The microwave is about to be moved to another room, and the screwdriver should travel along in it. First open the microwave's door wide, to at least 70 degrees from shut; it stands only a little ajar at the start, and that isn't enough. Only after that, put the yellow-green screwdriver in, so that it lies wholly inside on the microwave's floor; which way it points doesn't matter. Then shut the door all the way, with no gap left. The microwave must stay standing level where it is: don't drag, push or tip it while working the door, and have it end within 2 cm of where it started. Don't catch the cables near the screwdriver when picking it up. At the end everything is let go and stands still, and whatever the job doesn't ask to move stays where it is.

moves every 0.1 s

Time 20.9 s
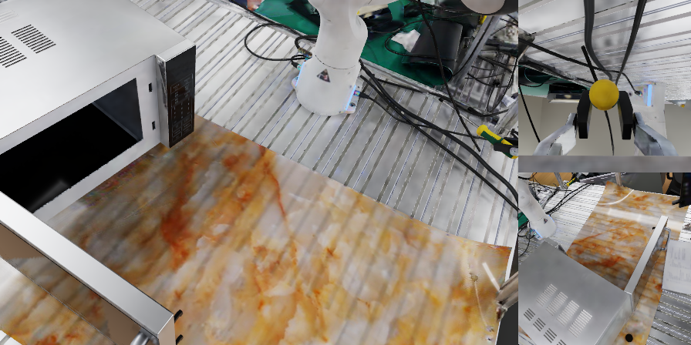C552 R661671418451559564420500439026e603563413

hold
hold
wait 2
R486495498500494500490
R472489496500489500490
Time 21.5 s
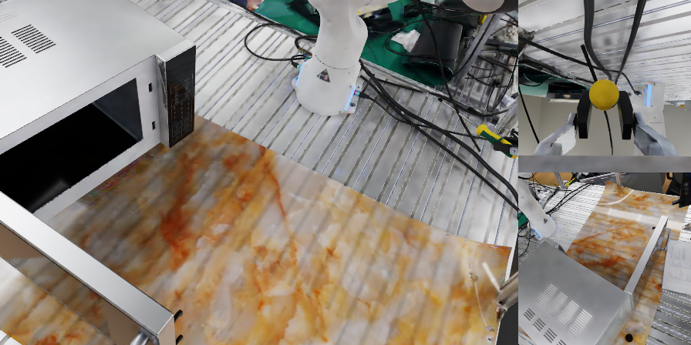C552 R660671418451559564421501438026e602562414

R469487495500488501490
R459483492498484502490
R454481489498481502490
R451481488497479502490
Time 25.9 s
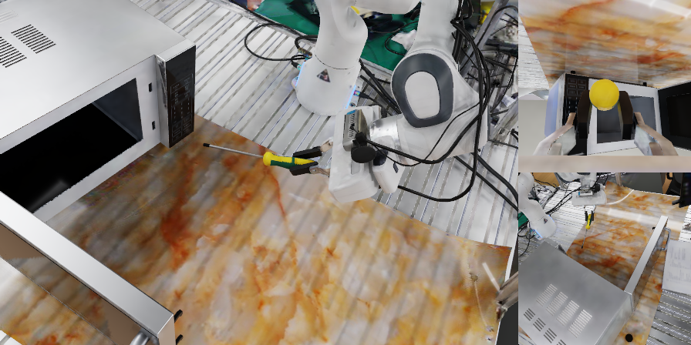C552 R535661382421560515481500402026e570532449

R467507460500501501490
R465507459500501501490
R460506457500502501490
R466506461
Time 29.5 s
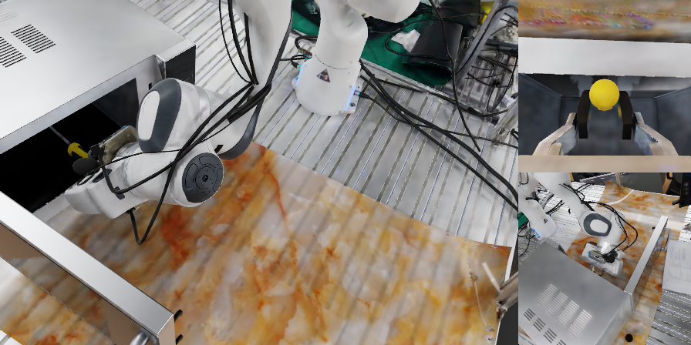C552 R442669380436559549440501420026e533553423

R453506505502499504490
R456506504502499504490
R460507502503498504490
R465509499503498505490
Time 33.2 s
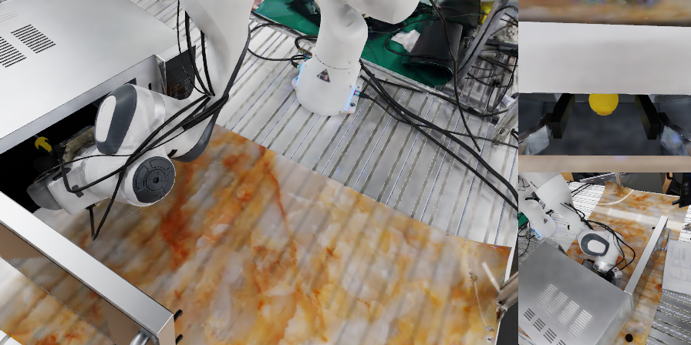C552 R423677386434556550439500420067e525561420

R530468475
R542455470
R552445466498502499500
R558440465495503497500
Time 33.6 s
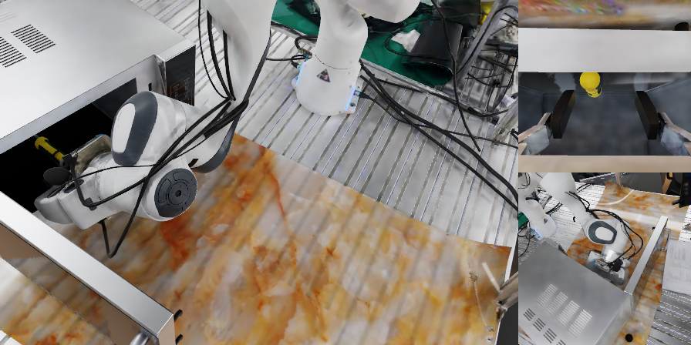C552 R432668374432556548440497420067e530558419

R558440466489503493500
R556442469485502490500
R553444471481502488460
R552446472479501487460
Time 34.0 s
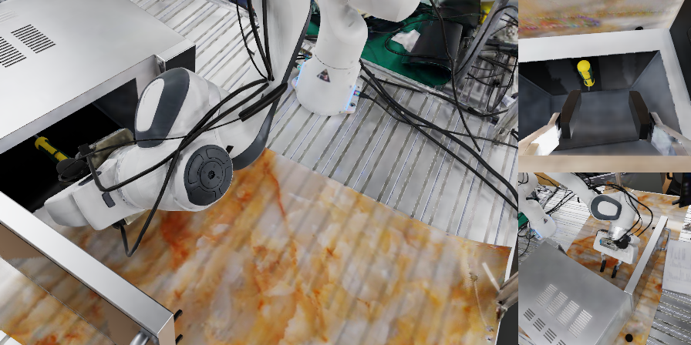C552 R444654361436565541439489422052e537551423

R551449470477500486460
R551451469476500486467
R551452469476500486480
R550453469476500487500
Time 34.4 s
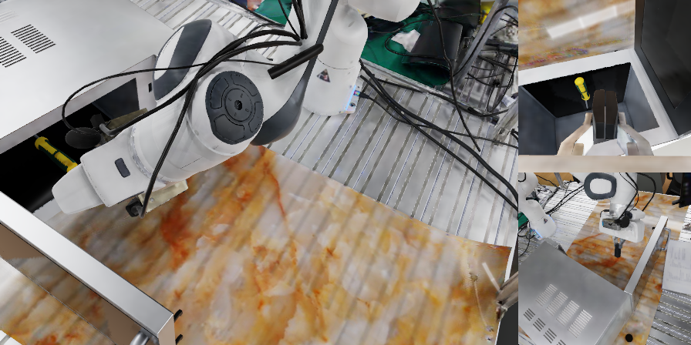C552 R456640347444580523436476427000e543543430

R548454467476499487500
R546455466476499487500
R534462467479500487500
R522468467481501488500
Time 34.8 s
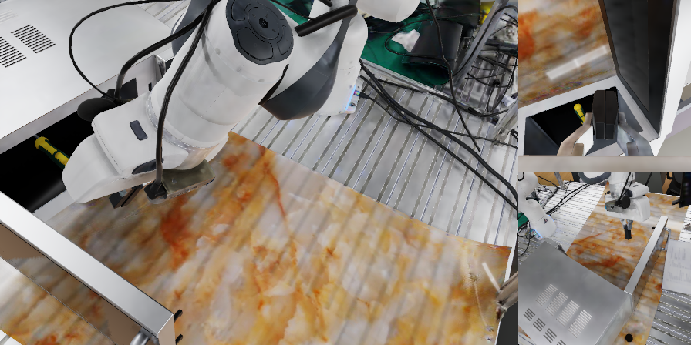C552 R469627332455589499431464437000e547539436

R511475468484501489500
R498481465486501489500
R489486461488501489500
R483491456488501488500
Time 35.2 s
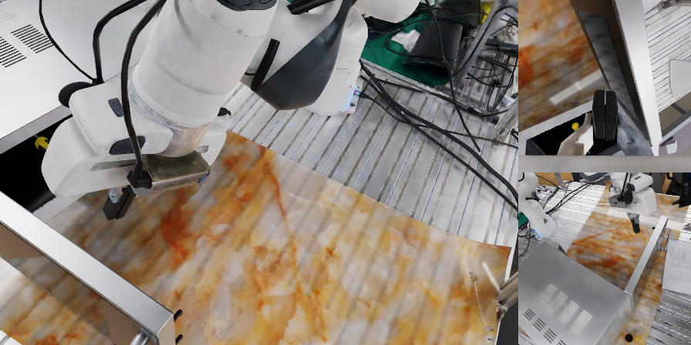C552 R468621323462592487426462445000e545540435

R485496462491500490500
R483498460491500490500
R482497458491501490500
R480494454490501489500
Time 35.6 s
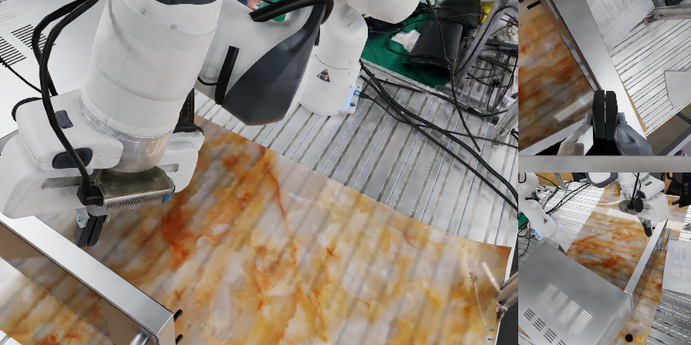C552 R462621313468593480422462451000e539546428

R485493462492500491500
R485503463492500491500
R487512465493500490500
R489515467493500490500
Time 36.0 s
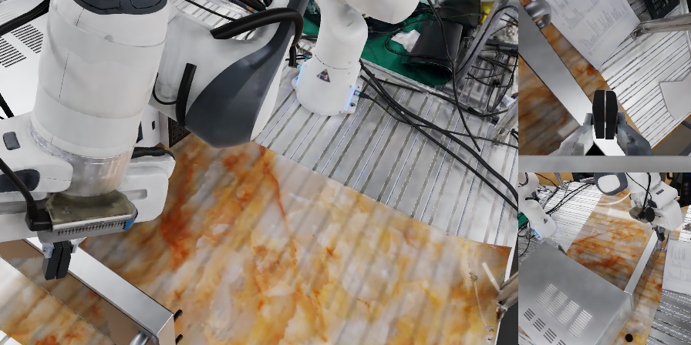C552 R456623303473592473418463456000e533553422

R495525478495498492500
R501533488497498494500
R506529495498497496500
R516518510499497498500
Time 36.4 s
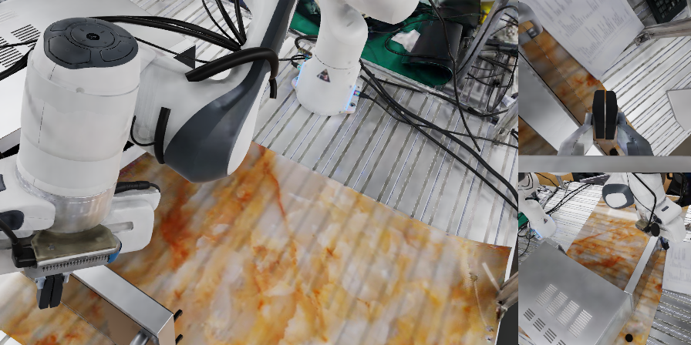C552 R454634299476593472417465457000e529559419

R525508525501496499500
R525499526501497499500
R529492538505496501500
R532489547508496502500
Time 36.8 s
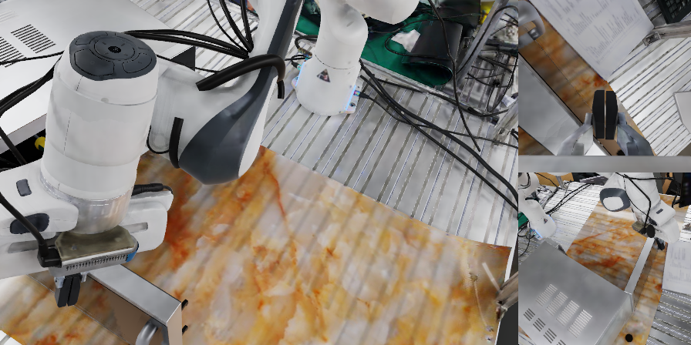C552 R457637302476593471417465456000e530557420

R534489555511495504500
R529490547509496503500
R527491551510496503500
R526492554512496502500
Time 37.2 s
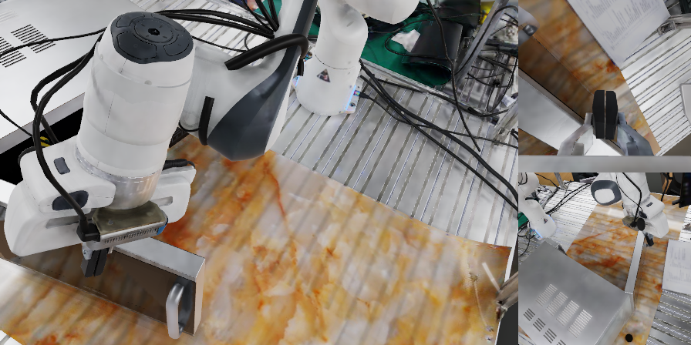C552 R463636313474594478420466450000e536549426

R526493560513495502500
R523493552512496502500
R521492555512495501500
R519492558512494500500
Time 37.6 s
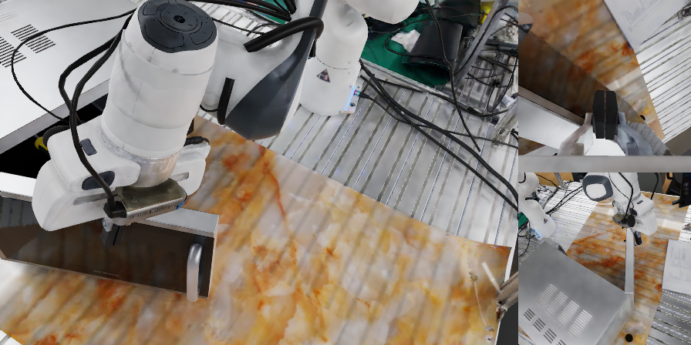C552 R466636323473595486422469446000e540544431

R517492563513493499500
R515492555511494499500
R512492557511494498500
R509492558510494497500
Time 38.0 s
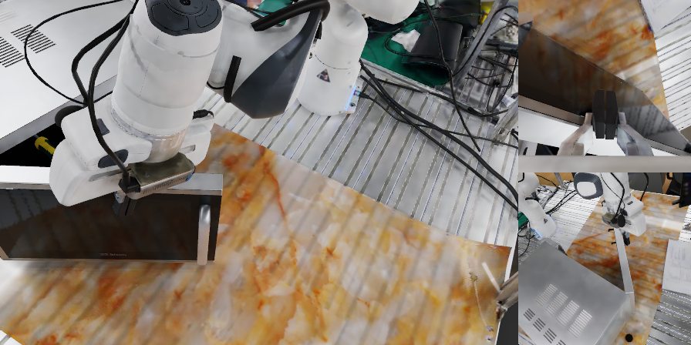C552 R468637335474596494424475440000e543540436

R507492563511493496500
R507492553509494496500
R506491554508494495500
R504492554507494494500
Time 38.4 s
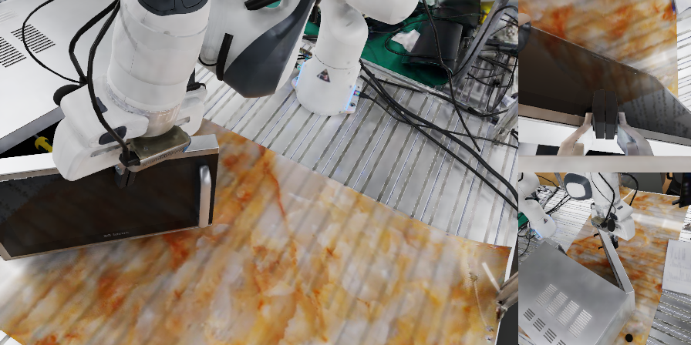C552 R466636349476597502427483434000e545538441

R503492558507493493500
R505492549505495493500
R501492549505495492500
R499492549504494491500
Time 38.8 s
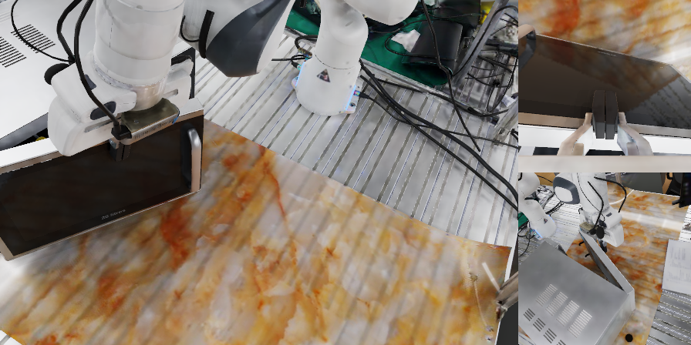C552 R462636361480598507430490430000e546536445

R496493552504493490500
R500493541503495492500
R499493540502495492500
R499493538501494492500
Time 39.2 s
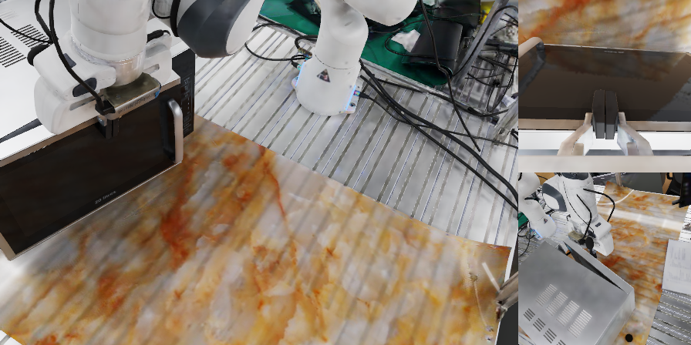C552 R456637372484598509432496427000e545536447

R499492534500495493500
R498492531500496494500
R501492526500498495500
R503492522500498496500
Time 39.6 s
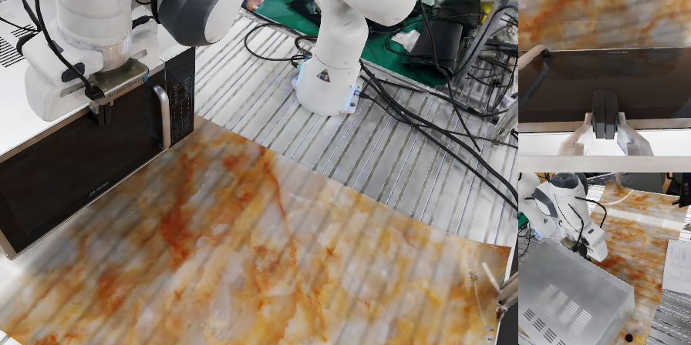C552 R452637377487599509434498425000e544536448

R501492523500499496500
R498492525500499497500
R498492525500499497500
R498492526
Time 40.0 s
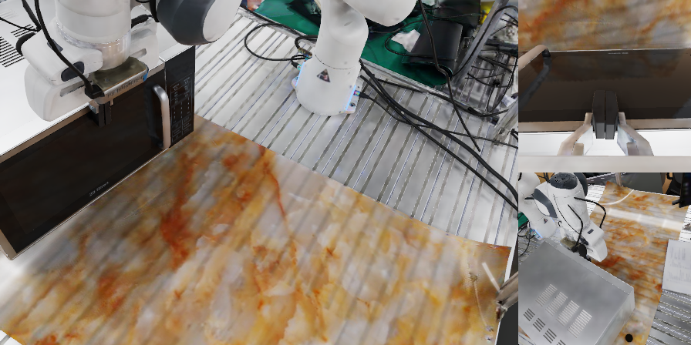C552 R452637377487599508435498424000e544536448

R506491518
R514491511
R525487502
R536483492
R545480484
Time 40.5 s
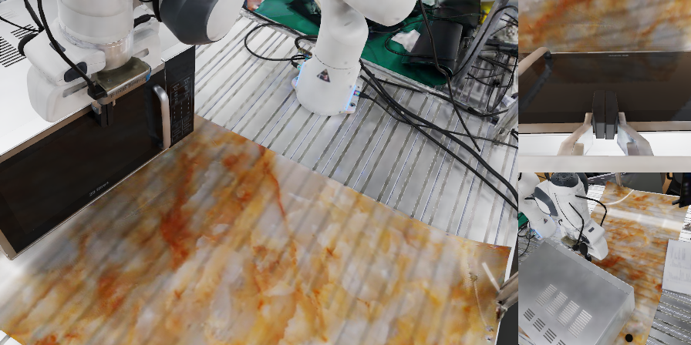C552 R453636376488599508435498424000e544535448

R556470474501500498540
R562462469501500498540
R558451472501501498540
R551444476500501498540
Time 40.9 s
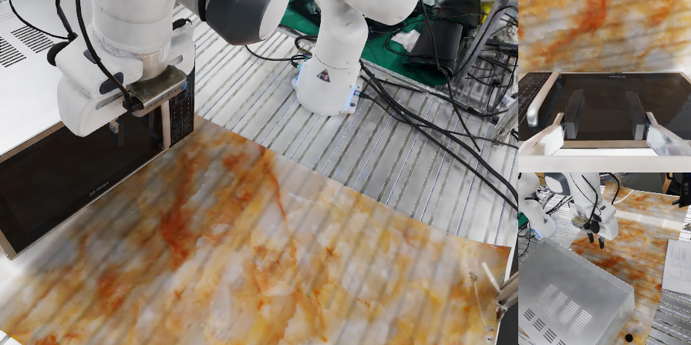C552 R469627365488599509436499423053e550534449

R535456488500501498534
R522471497500501498518
R514486503500501497505
R512494505500502497500
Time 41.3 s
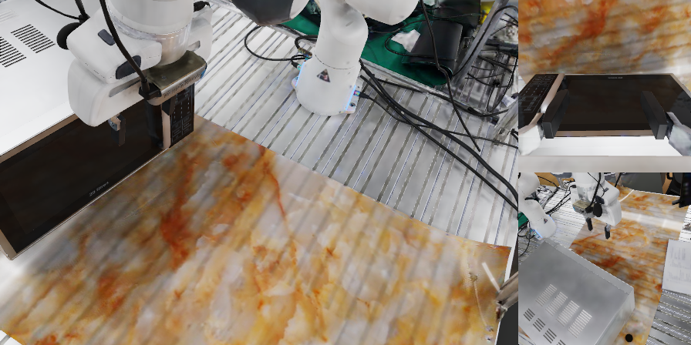C552 R473619361487599509436498423079e553533450

R512495505500502497500
R512495505500501497500
R512495505500501497500
R512495505500501497500
R512495505500501497500
R512495505500501497500
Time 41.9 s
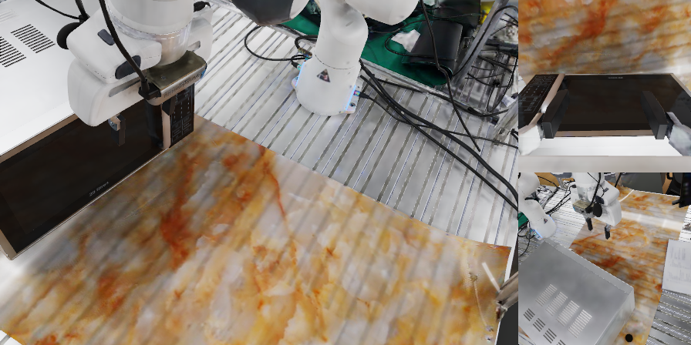C552 R473619361487599509436498424079e553533450

R512495505500501497500
R511495505500501497500
R509495504
R506496503
